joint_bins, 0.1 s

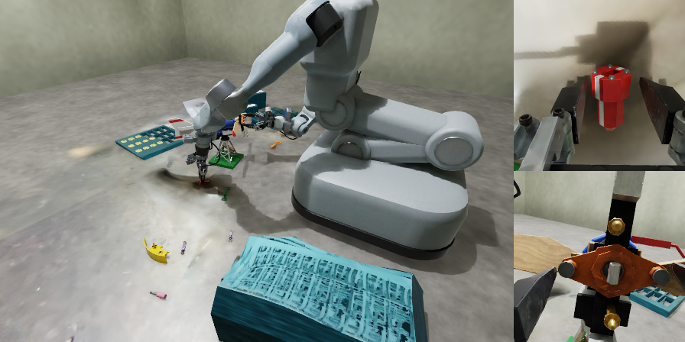R joints -59 54 -36 84 3 35 39, 420 -28 254, 87 48 10, 45 -87 20, 92. L joints 20 -56 47 -61 -139 3 -57, 485 268 27, 9 11 -99, 77 -64 0, 43. Camera -277 1069 770, 41 -73 -54, -87 -49 1

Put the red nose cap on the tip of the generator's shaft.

128 128 128 128 128 128 128 231 128 127 128 130 128 129 129 111
